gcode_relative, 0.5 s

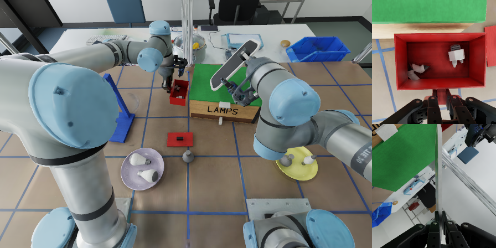R 480 -195 414, 94 -1 -34, 23 75 62, 7. L 616 104 146, 0 0 -100, -99 15 0, 15. Camera 1 -5 750, 55 3 -83, 1 -100 -2

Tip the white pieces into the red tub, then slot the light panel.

T1 G91 G1 X61.0 Y-71.4 Z-12.0 A-14.3 B11.1 C1.3 S0.2
T2 G91 G1 X0.0 Y0.0 Z0.0 A0.0 B0.0 C0.0 S0.0
